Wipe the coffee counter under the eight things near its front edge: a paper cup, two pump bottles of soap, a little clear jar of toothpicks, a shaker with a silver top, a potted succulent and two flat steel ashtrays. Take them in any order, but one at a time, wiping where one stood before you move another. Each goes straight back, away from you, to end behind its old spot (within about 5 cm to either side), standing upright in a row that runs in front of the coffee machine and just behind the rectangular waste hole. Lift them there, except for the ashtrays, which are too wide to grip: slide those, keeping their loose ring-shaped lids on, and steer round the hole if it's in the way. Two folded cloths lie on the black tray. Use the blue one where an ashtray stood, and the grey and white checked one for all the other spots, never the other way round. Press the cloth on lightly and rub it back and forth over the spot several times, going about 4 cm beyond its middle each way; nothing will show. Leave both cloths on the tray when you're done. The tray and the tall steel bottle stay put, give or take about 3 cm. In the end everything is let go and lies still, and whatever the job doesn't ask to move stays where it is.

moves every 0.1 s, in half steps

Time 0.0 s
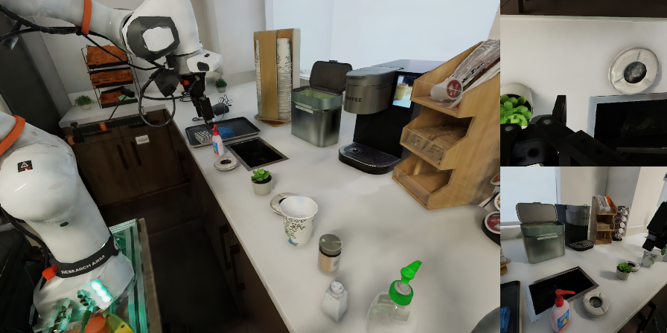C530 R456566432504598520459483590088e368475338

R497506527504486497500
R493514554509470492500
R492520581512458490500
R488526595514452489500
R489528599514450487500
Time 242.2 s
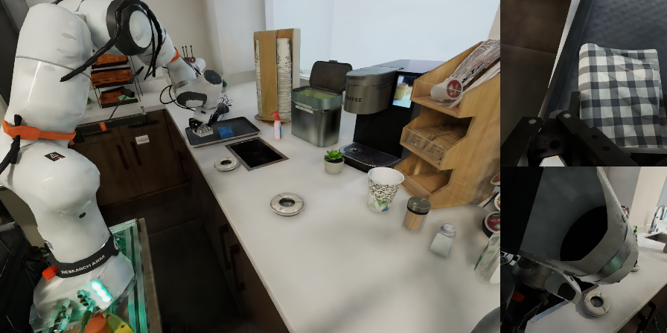C530 R428603531465575556584499554067e415494402

R484518584506518509490
R493528564506512509490
R500534549506508509490
R505524540508506509490
R502524536507504507490
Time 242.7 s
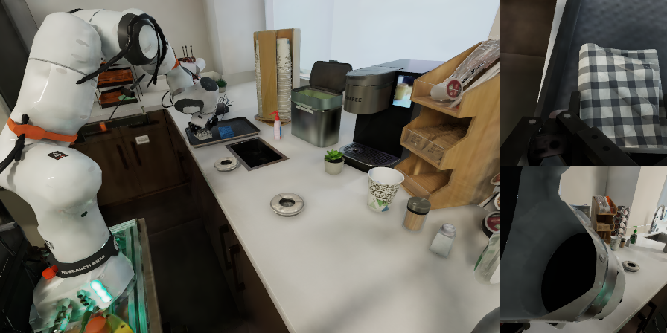C530 R426610537468575558587500549067e415500408

R500520535509502506490
R500518535509500505490
R500510533509498505490
R502508532509498505490
R502506532509498506490
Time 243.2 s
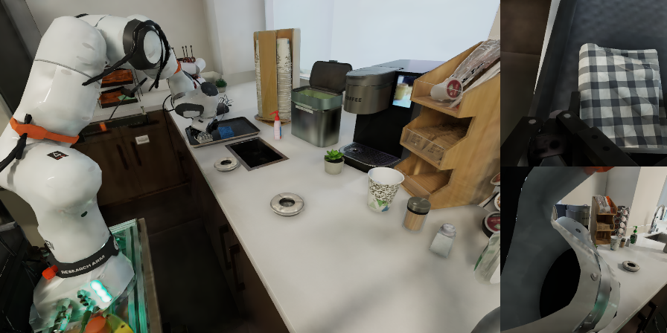C530 R426615537468575558588500548067e416502410

R502508532509498506490
R499510531509500506490
R501512530509500506490
R501508530509500505490
R501506528509498505490
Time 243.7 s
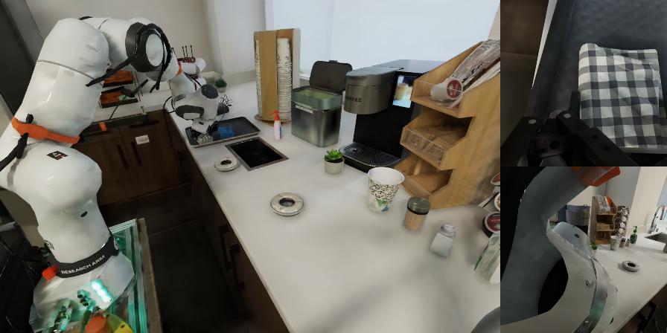C530 R426617537468575558588500548067e416503411

R501504528509498505490
R501504526507498507490
R501504526507498507490
R501504526507498507490
R500506522507498505490
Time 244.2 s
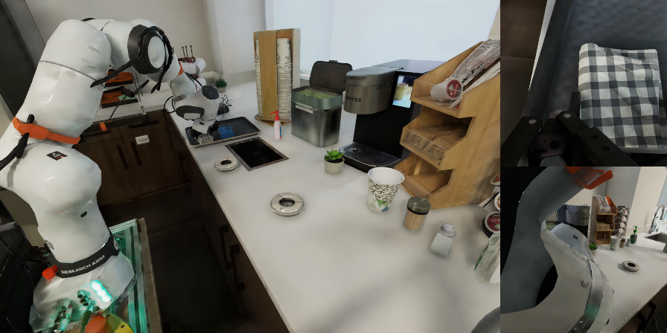C530 R426617539468574559588500548067e417504411

R501504516505498505490
R499504508
hold
R496502499
R495502497
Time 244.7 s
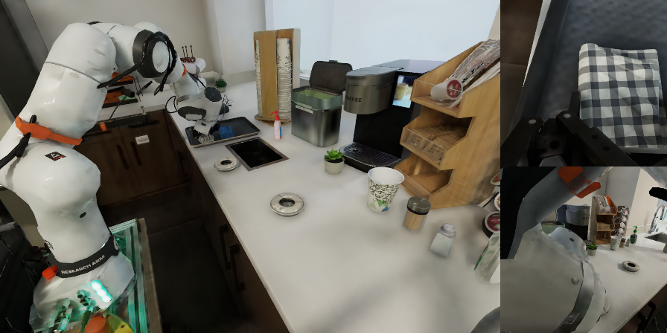C530 R427617541466572561588500548067e419507412

R495502495
R495502495
R498502498500500500521
R502500500500500500521
R511482482500500500521
R520462464498500498515
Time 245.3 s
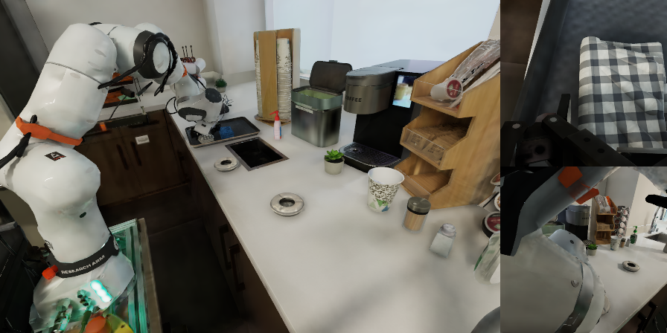C530 R427618541466572561588501548082e419507412

R529444444497496494506
R533434423492494491500
R531436401487488486500
R529444387482486481500
R525454378478484479500
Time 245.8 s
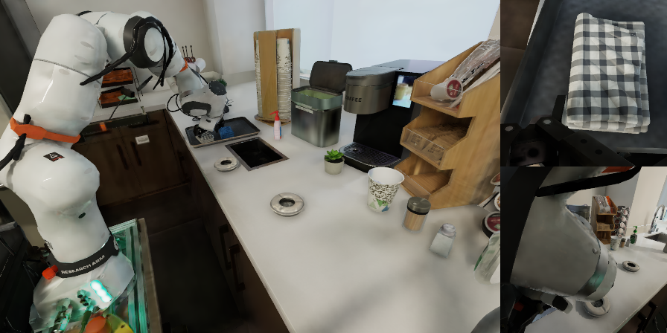C530 R434612532467575557584497553088e419500406

R522460374476486478500
R522462374476488478500
R521462376476488478500
R519462379474488478500
R519462379474488478500
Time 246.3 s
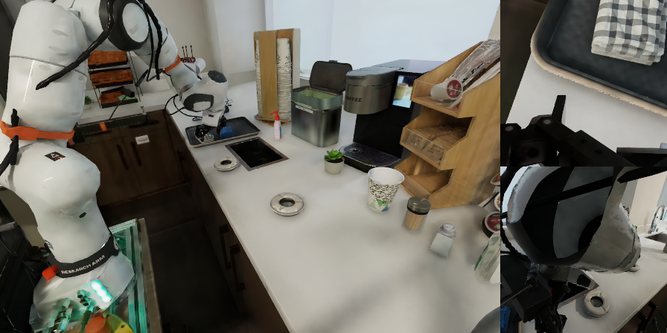C530 R439611515471585543577494563088e415491399

R522460380476490480500
R522460380476490480500
R522460380476490482500
R522462380476490482500
R520462383476490482500
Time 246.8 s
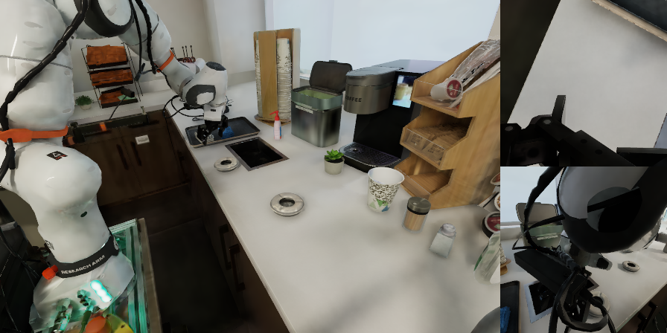C530 R445608498477593529570495572088e412485392

R520462385476490482500
R517462391478490481500
R515462402481492483500
R511464413483494487500
R503468435488498490500
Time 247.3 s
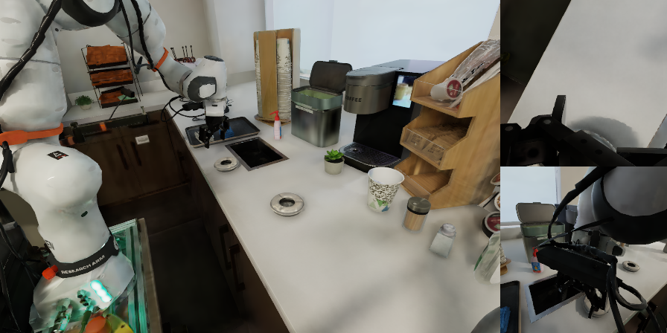C530 R449606485482597517563498578088e410481386

R502470443490500492500
R501472449490500492500
R502474451490500492500
R502472453492500491500
R502472455492500491500
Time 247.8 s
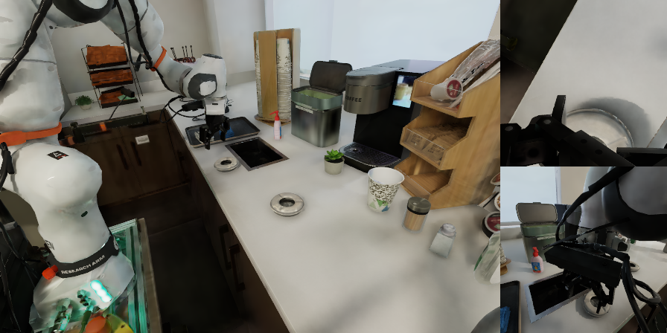C530 R451606479484598512560500580088e409480383

R501472457492502491500
R501472457492502491500
R499472460495502493500
R498474466495502493500
R497474470497504494500
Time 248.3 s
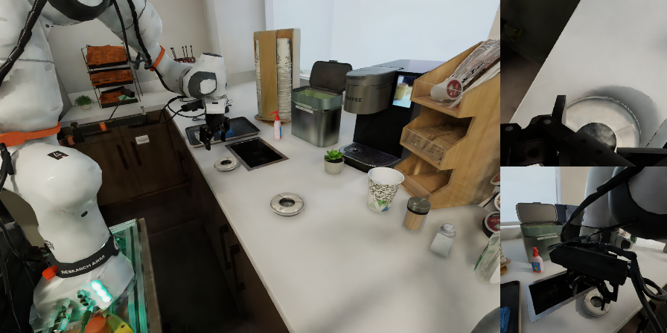C530 R452605476486599509559501581088e409479382

R495476474497504494500
R496476476497504494500
R496476476497504494500
R496476476497504494500
R495476481499504494500
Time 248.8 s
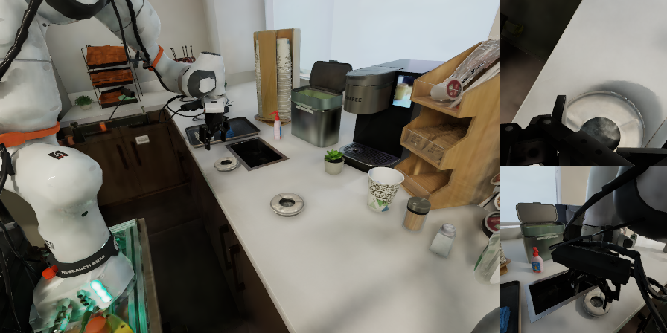C530 R452604474487599508559501580088e408478380

R496482487
R497490492
R499498496
R502504502
R505506503
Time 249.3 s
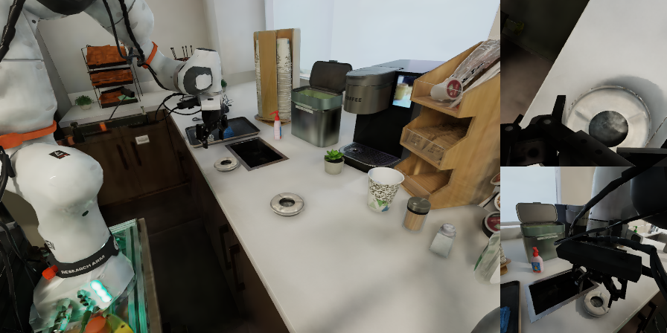C530 R451601472489599508560501580088e406477377

R505506507
R505506507
R503506508
R503504508
R503504508
R503504508
R503504508
R503502508
R503500506
